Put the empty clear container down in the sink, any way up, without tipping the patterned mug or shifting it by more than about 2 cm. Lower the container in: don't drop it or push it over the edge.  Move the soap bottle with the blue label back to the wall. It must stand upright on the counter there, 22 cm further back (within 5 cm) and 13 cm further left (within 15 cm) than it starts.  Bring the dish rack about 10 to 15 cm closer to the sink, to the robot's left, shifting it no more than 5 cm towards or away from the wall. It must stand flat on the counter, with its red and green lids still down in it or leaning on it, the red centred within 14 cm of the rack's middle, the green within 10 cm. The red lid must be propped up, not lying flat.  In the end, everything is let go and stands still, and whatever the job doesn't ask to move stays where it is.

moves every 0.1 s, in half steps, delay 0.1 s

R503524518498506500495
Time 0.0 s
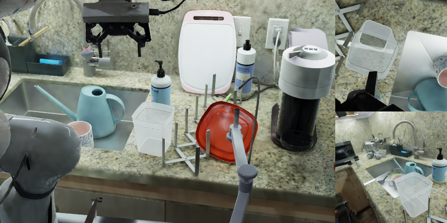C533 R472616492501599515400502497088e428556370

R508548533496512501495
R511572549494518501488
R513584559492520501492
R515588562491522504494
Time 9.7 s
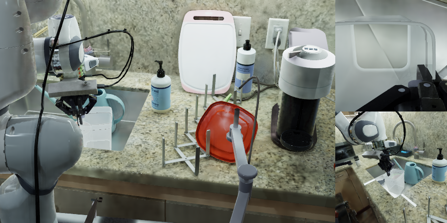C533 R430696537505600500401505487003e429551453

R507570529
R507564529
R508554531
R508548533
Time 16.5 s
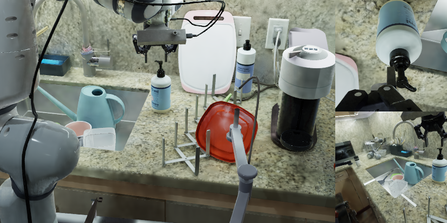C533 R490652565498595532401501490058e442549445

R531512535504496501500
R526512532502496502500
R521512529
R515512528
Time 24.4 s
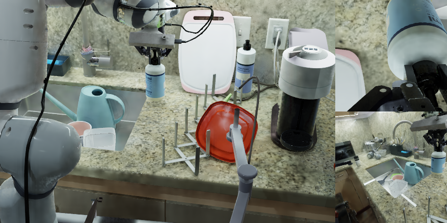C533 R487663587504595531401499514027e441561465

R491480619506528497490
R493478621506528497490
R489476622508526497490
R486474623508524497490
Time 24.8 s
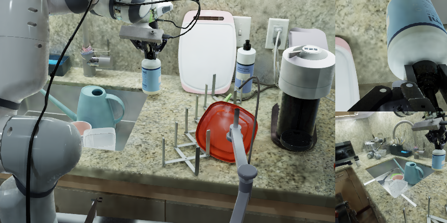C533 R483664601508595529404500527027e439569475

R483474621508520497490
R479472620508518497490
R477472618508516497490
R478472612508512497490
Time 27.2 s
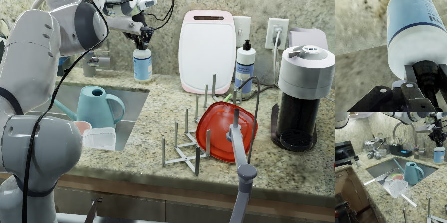C533 R474669629515594530409501542027e438600493

R499502504
R496502501
R494502501
R494502499
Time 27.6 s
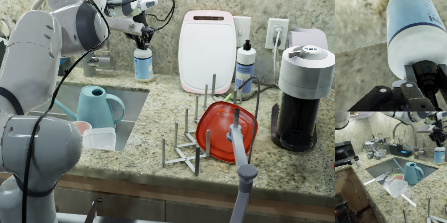C533 R475669630515594531409501542027e438600493

R496502499
R496502499
R496502499
R496502499
R496502499
R496502499498500502534
R496502499498500502534
R496502499498498502534
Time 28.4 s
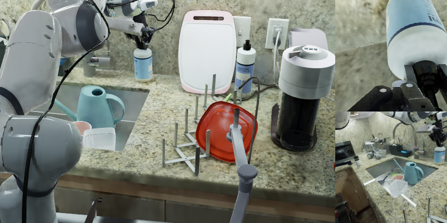C533 R474670630514594531410500543036e438600493

R500500498498498500525
R506498497498498498516
R508486499500500498507
R506478501
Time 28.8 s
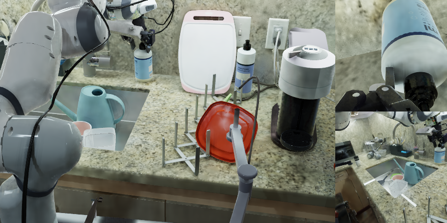C533 R474672630514594530409500542061e438601493

R504478501
R504484497
R501490494
R501494492
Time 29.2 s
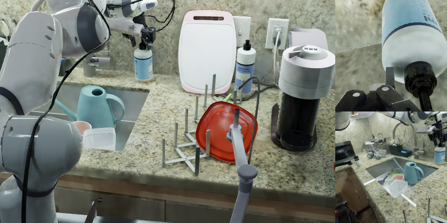C533 R474670631514594531409499542060e438601493

R501498492
R501498494
R491492471
R479484449
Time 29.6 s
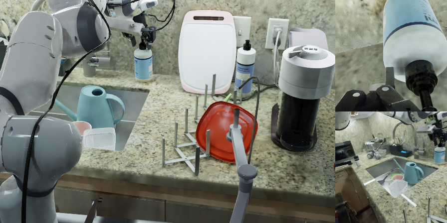C533 R474669630514594531409500542060e437598492

R472476424
R468472402498502500500
R468472388498504502500
R492482379496512503500
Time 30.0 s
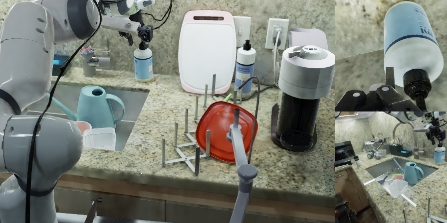C533 R471665622514594530410499543060e434587487

R515492379495518505500
R534498382493524507500
R548504394495530507495
R556508405495532507495
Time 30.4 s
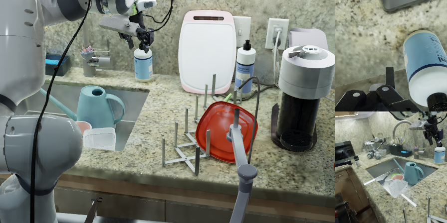C533 R476664607513596524414499551059e433575480

R557510412496534509500
R538508440499526506500
R536506443497526507500
R540506442497528509500
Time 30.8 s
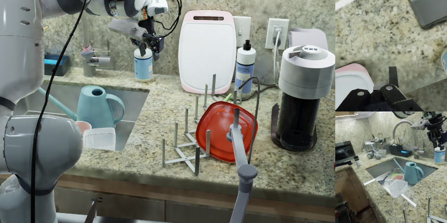C533 R485665596513597520421499562055e435570476

R549508434496532511500
R537504449497524509500
R539504446498526511495
R539504444496528511495
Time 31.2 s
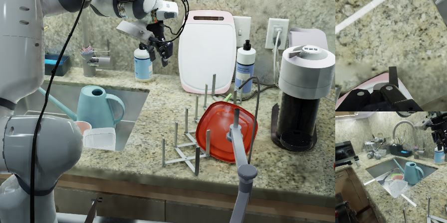C533 R493666588513598515429499570054e437568474

R546506437496532513500
R534504453498526511500
R536504451498526511500
R539504448498530511500
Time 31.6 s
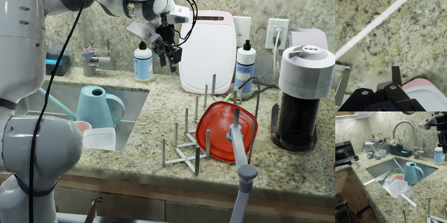C533 R501667579510599510438498578050e440566472

R548506440496532511500
R535504455497526509500
R538504452497526509495
R540504450497530509495
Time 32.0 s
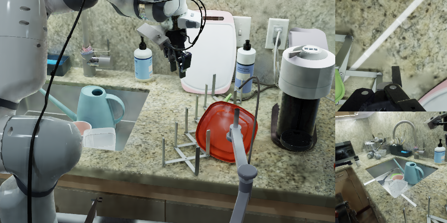C533 R509668571507600506447499585049e442566471

R545504445498532511500
R535504457497526509500
R532502464499524508500
R523502471499522506500
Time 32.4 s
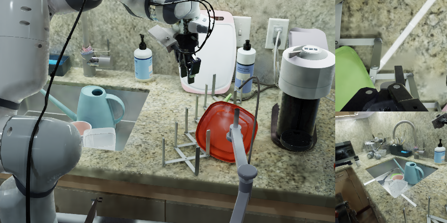C533 R516669563504600502457500590045e445566470

R520502476499520506500
R518502478501518506500
R516502485501516504500
R514502489501516504500
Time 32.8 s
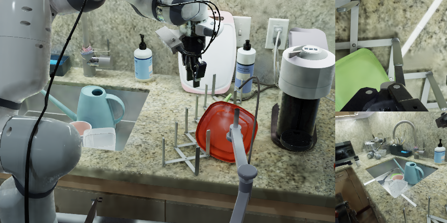C533 R520669558502600500463501593045e447566469

R511502492501514504500
R509500494501514504500
R509500496502512502500
R511500496502512502500
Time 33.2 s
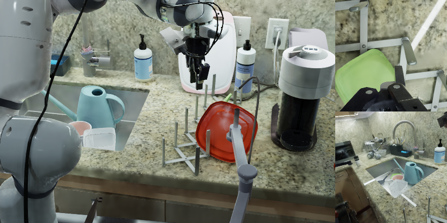C533 R522670556500600499467501594045e448566469

R508500501502510502500
R503500504502510502500
R499500508502508502500
R497500509502508500500
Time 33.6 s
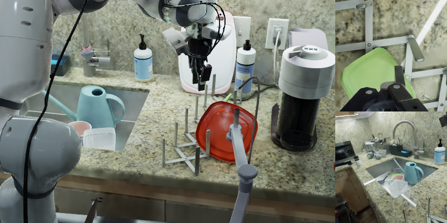C533 R523670554500600499469501595045e448565469

R498500511502506500500
R498500511502506500500
R498500511
R500500510
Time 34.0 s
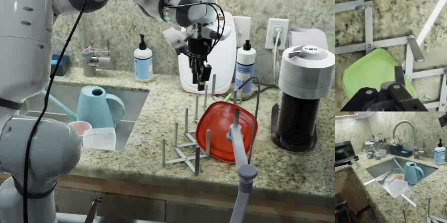C533 R523670554499600499471501596045e448565469

R500500510
R501500508
R501500506
R503502504
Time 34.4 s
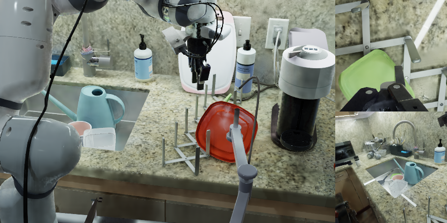C533 R522669555499600499471500596045e448566469

R505502503
R504502501
R504502501
R504504501
R504504501
R504504501
R502504500
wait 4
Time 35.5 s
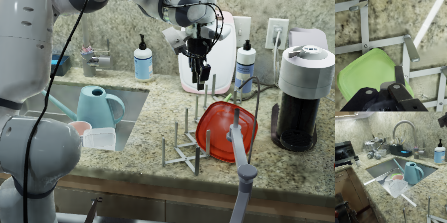C533 R523670556500600500471500596045e448566470

hold
R500516500
R500534498
R500550498
R499556496
R497552492500500502500
R497544492
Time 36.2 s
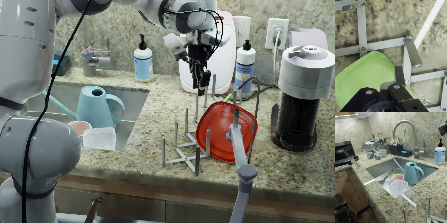C533 R523677556500600499472501596045e449568472

R494532491
R494520491
R494516491
R492516491
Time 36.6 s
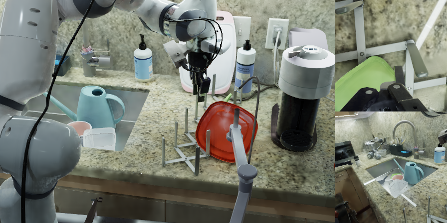C533 R524681556500600499473501596045e450570473

R492518491
R492522491
R494520491
R494514491
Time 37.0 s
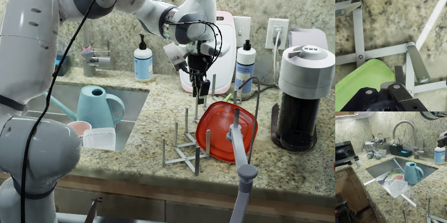C533 R523684556500600499473501596045e450571474

R494508491
R494502491
R494500491
R494500491502498502460
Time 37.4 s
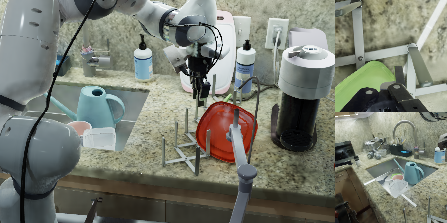C533 R523685556500600499472501596045e450571474

R495498493500500500460
R495496493500500500460
R495492495500500500467
R495492497500500500477
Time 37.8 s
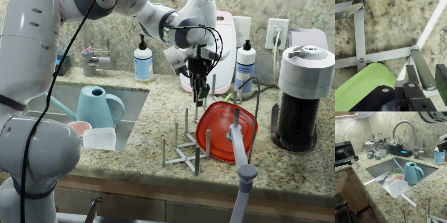C533 R523686555499600500472500596015e450571474

R496492499500500500486
R496494501500500500488
R498494500500500500488
R498494502500500500488
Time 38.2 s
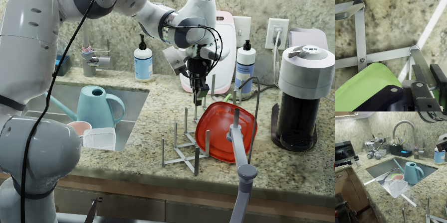C533 R523685555499600500472500596013e450571473

R500494502
R502494502
R502496502
R502496502
R502496502
R502496502
R502496500
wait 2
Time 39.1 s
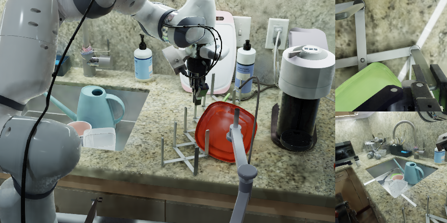C533 R523685555499600500472500596013e449570473

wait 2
R498494498
R491488497
R473488497500492500490
R454492494500484500490
R439496489498478498490
R432498486498474498490
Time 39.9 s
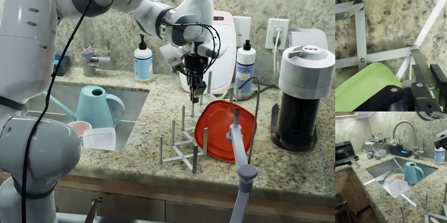C533 R518683556498600500468499595013e448568472

R432500484499474496490
R434500483500472498490
R434498483502472498490
R436498485502472498490
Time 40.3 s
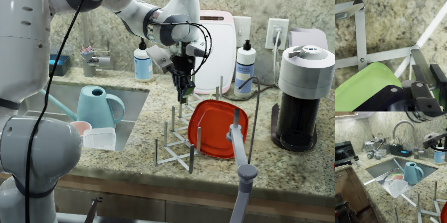C533 R508684555498600499457500590013e444565469

R436496485501472496490
R436496485501472496490
R437496487501472496490
R443496488502474498490
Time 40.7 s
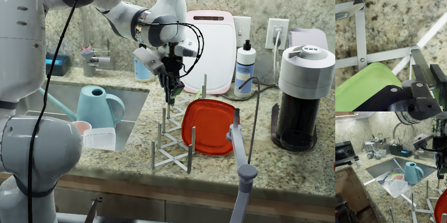C533 R498684554498600499446500584013e441561466

R455496490502478498490
R466498490502482498490
R474498492501484496490
R481498493501486496490
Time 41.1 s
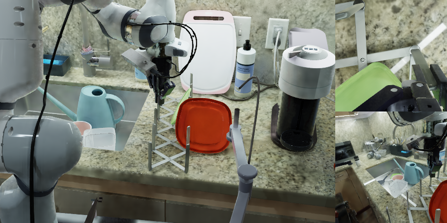C533 R491684552498600499440500580013e439559464

R481498495501486496490
R483498497501488496490
R487504498503490495490
R489508498503492495490
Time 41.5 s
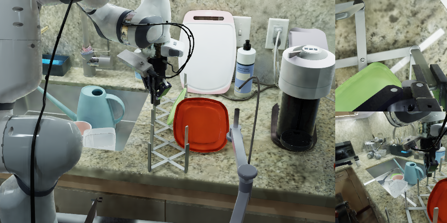C533 R488684552498600499436500577013e439558463

R496508499502494498490
R498504498502494498490
hold
hold
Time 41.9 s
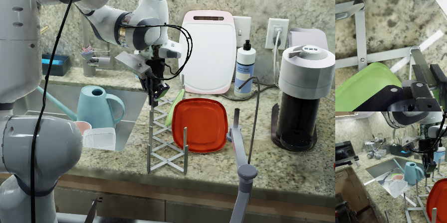C533 R487685552498600499435500576013e438558463

hold
R502500502502496498528
R502500500502498498528
R504500499502498498527
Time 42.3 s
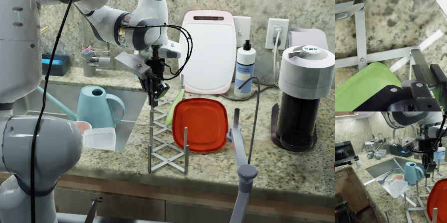C533 R488684552499600500434500575022e438558463

R501504496500500498518
R501512494498500500510
R499514494
R500512498
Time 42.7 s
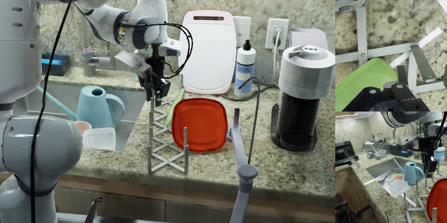C533 R488684552499600500434500575041e439557462

R502508502
R503506504
R503506504
R503506506
R503504506
R503504506
